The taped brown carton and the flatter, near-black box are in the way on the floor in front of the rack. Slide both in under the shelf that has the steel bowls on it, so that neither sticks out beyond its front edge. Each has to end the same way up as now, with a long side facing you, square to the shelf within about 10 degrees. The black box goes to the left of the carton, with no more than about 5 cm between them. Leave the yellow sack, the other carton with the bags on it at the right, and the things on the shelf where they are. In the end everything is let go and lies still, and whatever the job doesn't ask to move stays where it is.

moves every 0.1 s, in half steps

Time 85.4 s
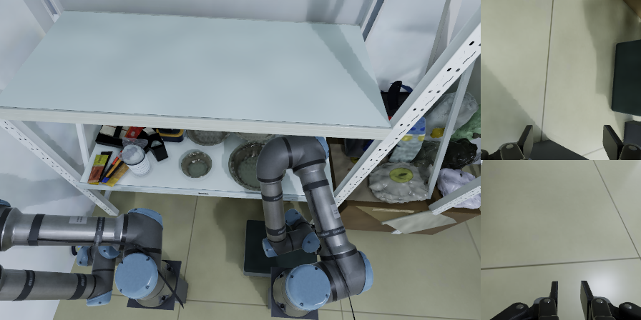C558 R609827322563572471478482404026 L404819313567573514573432503071

hold
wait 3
R502512502501500506500 L498504498502498502500
R504524504501502510500 L495508494506496501500
R508536503501502512500 L493512493508494501500
R506532501501502510500 L493510495506494499500
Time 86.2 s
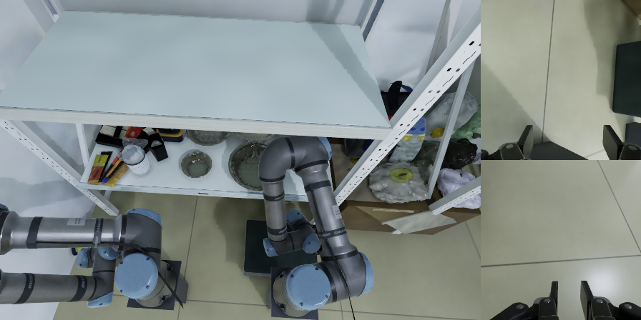C558 R609829323561574472478481404026 L404820313567573516573432503071

R498534502503500512500 L493514495508494499500
R488534503503500512500 L489516493508494499500
R482534504503500514500 L489518493510494499500
R470528505503500512500 L489518493510494499500
R464522504501500510500 L491516493510494499500
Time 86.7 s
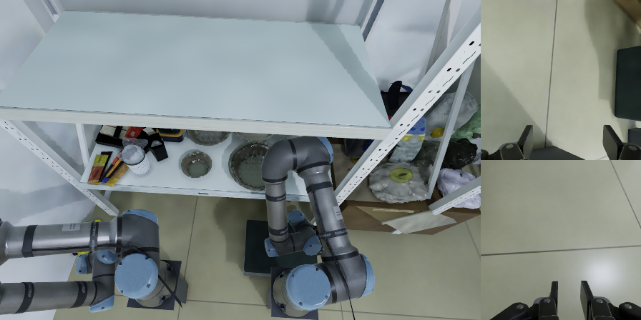C558 R608834323557577472479481404026 L403822312567571521573431502071

R456514505501500508500 L491514493508494499500
R452510505501502508500 L493514495508494499500
R450508505501502508500 L493512495506494499500
R456504503501502506500 L496510496506496499500
R454504503501500506514 L494510497506496499504
